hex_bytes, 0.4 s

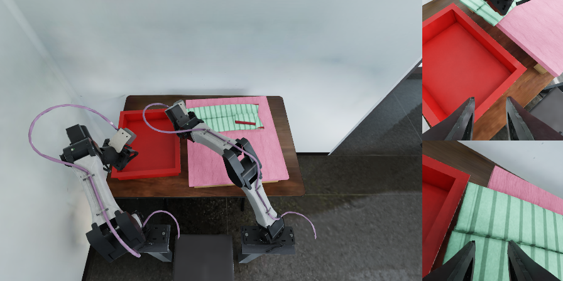R -88 850 650, 0 63 78, 88 -37 29, 29. L -270 737 410, 44 72 54, 79 -1 -62, 30. Camera 1009, 2 85 53, 100 -2 0

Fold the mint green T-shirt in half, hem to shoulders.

8267258127948358D2A95800800800800800800AB1
